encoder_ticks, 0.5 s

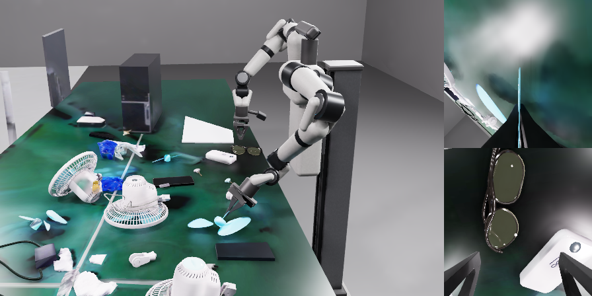R joints -84 92 -112 -113 -71 -40 -21, 182 -347 96, 1 1 -100, 15 99 1, 73. L joints -27 87 -83 -132 -48 47 -9, 311 293 39, 66 12 -74, -72 40 -57, 1. Camera 477 1802 824, -9 -93 -34, -100 10 0
1088,3093,776,765,1240,1588,1805,73,1744,3041,1105,546,1505,2579,1947,1

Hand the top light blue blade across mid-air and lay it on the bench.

1120,3078,772,793,1242,1614,1809,72,1704,3001,1061,589,1534,2583,1976,0
